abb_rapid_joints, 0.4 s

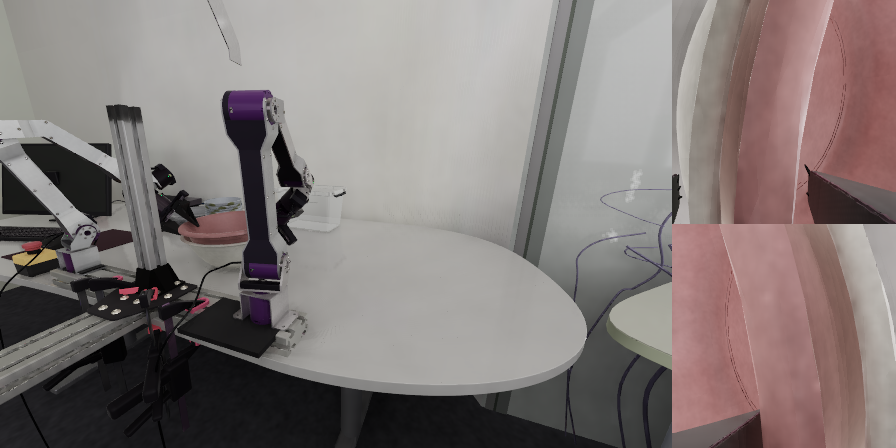R joints 14 85 43 -26 -44 31, 247 -104 108, 7 73 -68, -9 -67 -74, 43. L joints -12 67 28 -21 39 -44, 216 132 108, 26 -70 -67, 25 -62 74, 44. Camera -372 -583 348, 90 36 -27, 37 -93 0
T_ROB_R: MoveAbsJ [13.7,84.8,42.7,-25.8,-43.8,30.5], vmax, fine, tool0;
T_ROB_R: g_MoveTo 43.2;
T_ROB_L: MoveAbsJ [-12.0,66.5,27.9,-21.3,39.2,-43.7], vmax, fine, tool0;
T_ROB_L: g_MoveTo 44.0;

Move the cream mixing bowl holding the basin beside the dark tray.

T_ROB_R: MoveAbsJ [14.1,85.0,43.0,-25.6,-43.7,30.6], vmax, fine, tool0;
T_ROB_R: g_MoveTo 22.0;
T_ROB_L: MoveAbsJ [-11.9,66.7,27.9,-20.9,39.0,-43.5], vmax, fine, tool0;
T_ROB_L: g_MoveTo 21.3;
